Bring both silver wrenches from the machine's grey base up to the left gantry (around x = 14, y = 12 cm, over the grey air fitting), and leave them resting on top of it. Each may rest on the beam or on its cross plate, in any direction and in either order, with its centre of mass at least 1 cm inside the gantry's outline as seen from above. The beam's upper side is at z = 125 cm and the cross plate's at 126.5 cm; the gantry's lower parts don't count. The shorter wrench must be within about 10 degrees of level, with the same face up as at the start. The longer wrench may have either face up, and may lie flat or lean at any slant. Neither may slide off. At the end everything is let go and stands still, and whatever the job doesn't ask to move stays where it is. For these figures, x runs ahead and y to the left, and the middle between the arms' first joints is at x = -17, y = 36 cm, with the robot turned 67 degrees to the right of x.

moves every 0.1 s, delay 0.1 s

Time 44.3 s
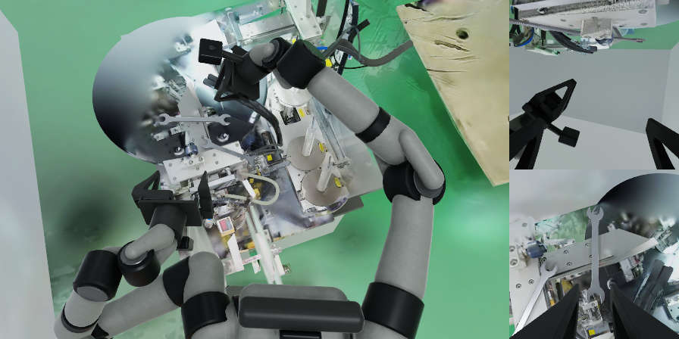C567 R478683371434575497500503600026e568667314 L464678324506537593400507504089e413723256

hold
hold
hold
hold
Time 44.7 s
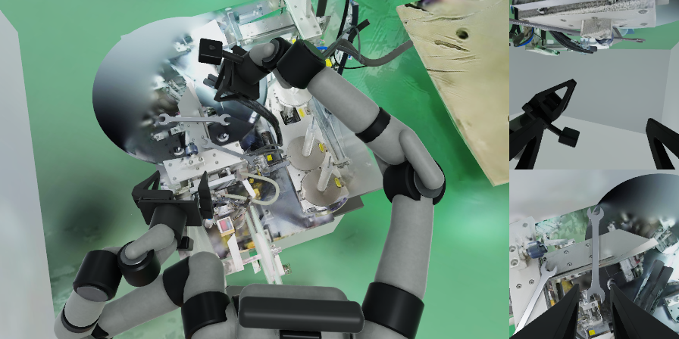C567 R478683371434575497500503600026e568667314 L464678324506537593400507504089e413723256

hold
hold
hold
hold
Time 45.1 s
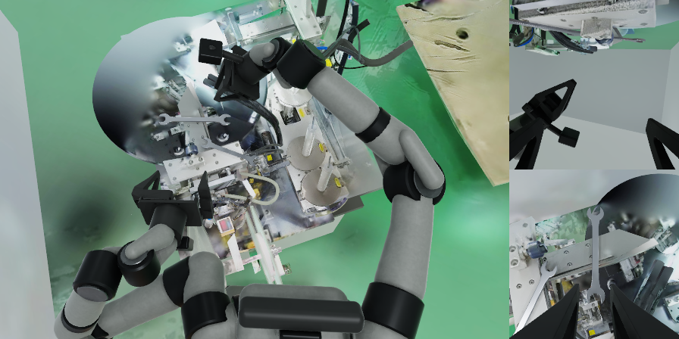C567 R478683371434575497500503600026e568667314 L464678324506537593400507504089e413723256

done
